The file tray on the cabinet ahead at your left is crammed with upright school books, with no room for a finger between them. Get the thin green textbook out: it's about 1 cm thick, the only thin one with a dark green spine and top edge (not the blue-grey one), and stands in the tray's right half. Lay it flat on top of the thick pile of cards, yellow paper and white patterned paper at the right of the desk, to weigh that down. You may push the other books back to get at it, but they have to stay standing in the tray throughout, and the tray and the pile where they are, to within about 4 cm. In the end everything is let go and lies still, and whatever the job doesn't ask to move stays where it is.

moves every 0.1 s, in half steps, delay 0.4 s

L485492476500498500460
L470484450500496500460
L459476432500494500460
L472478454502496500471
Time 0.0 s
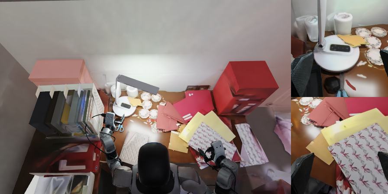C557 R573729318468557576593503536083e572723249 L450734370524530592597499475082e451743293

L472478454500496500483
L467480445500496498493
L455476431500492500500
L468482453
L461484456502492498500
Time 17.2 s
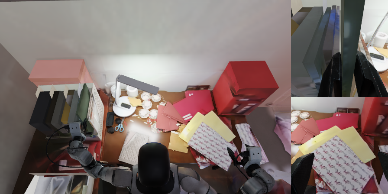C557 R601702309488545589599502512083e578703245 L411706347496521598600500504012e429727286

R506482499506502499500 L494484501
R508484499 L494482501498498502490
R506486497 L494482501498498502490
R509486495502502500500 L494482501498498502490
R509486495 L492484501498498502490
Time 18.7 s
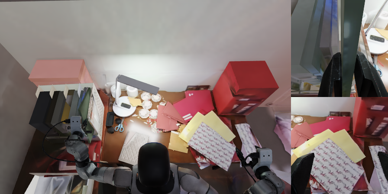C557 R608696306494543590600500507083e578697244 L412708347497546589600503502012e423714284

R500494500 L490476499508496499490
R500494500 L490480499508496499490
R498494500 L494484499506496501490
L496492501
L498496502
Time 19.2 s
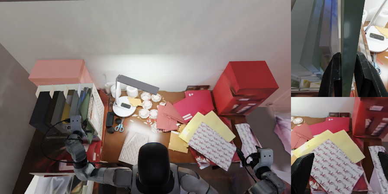C557 R609696306494542590600501506083e578696244 L412707347498547588600501502012e423711282

hold
hold
hold
hold
L500506500504502503514
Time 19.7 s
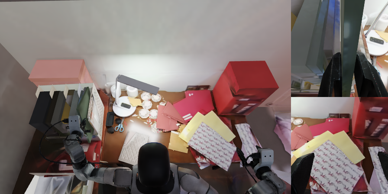C557 R609695306495542591600501506083e578696244 L411705347496545589600501504012e422711282

L500512502506502501511
L500512500506500501508
L498536498501498494500
L498540498503498496500
L498538498
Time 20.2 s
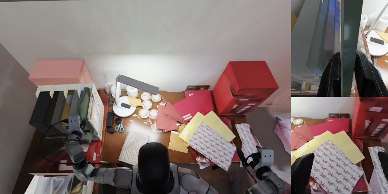C557 R609695306495542591600501506083e578696244 L411704347496542591600503503017e423712282

L500534498506498497500
L498536498513498496500
L500540498511498495500e516546472
L498532500512498498500e516540468
L508530501515504496500
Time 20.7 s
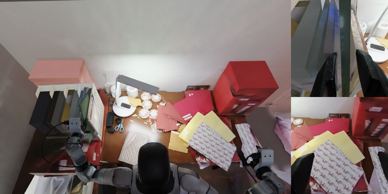C557 R609695306495542591600501506083e578696244 L411705347497533594600504502021e424718280

L506532501515502496500
L506532501514502498500
L504534501514502498500
L504536501510502497500
L508538503510502497500
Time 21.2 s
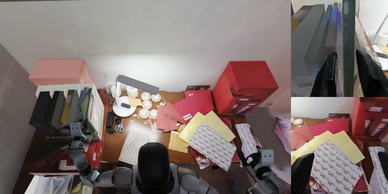C557 R609695306495542591600501506083e578696244 L410708348495519598600503504021e428727276

L508542503512502498500
L508542503511504495500
L508540503512504498500
L508540503512504498500
L510542503511504495500
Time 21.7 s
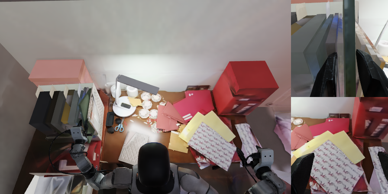C557 R609695306495542591600501506083e578696244 L410710348495502600600503505021e434734274

L511540506
L511542508495504495500
L511544508491504495500
L511542508491504493500
L511546506491504493500
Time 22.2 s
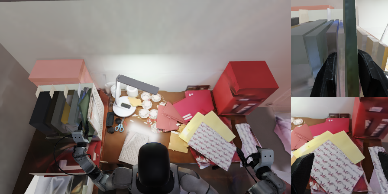C557 R609695306495542591600501506083e578696244 L409712347495486599600504505021e440740273

L511546506491504493500
L513548508491504493500
L513544506491504493500
L513546506491504493500
L513546506491504493500
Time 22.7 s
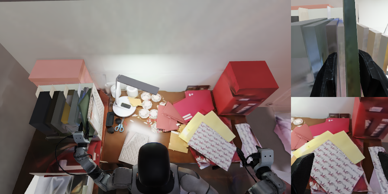C557 R609695306495542591600501506083e578696244 L409715348495485599600505505021e442742273

L513548506491504493500
L500500500500500500500
L500500500500500500500
L502504500
L504514501
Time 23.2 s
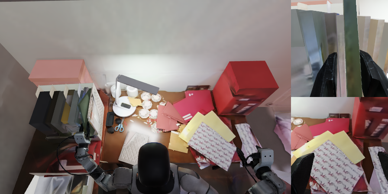C557 R609695306495542591600501506083e578696244 L409718348495484599600505506021e443742273

L506518503495502495500
L506518503495502495500
L512520504487504488500
L518522504480506481500
L520520505480508481500
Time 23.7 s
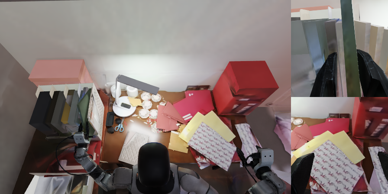C557 R609695306495542591600501506083e578696244 L408716348495482598600507506022e443742273

L517520506487506488500
L513522506493504493500
L511526506497504496500
L511530506496504497500
L508526503496504497500
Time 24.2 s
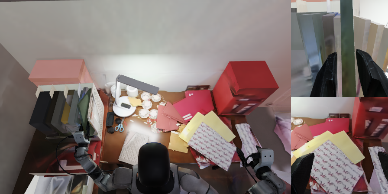C557 R609695306495542591600501506083e578696244 L409717348495489599600501505022e442742273

L510528503494504497500
L510534503493504495500
L500500500500500500500
hold
hold
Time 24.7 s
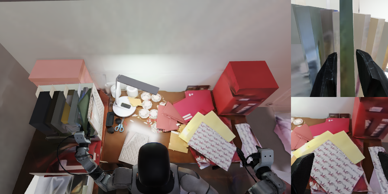C557 R609695306495542591600501506083e578696244 L410718348495489599600501505022e442742273

L504506501
L508506501
L508506501
L510506503500506500479
L511506506500508500479
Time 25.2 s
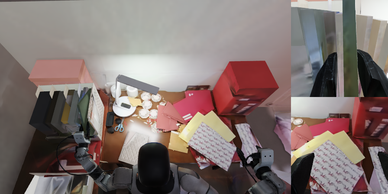C557 R609695306495542591600501506083e578696244 L409718348494488599600502506022e442742273

L505506505500504500489
L501506504498502500490
L503492496498500500490
L502476488
L503446476
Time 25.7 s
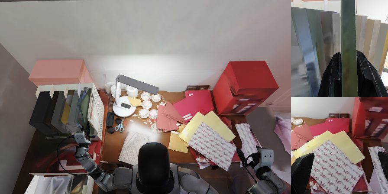C557 R609695306495542591600501506083e578696244 L410718348497487599600502503012e442742273

L503418464
L502394458504500503490
L504378456509502505490
L506370456511502508490
L506376454511502506490
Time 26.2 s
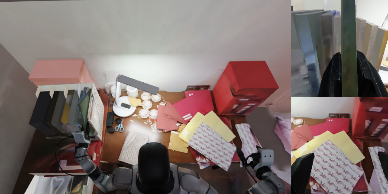C557 R609695306495542591600501506083e578696244 L410716346497493600600499503012e440740272

L504374452512500504490
L505370450514500504490
L503370450514500502490
L499372449514500500490
L497376449512500500490
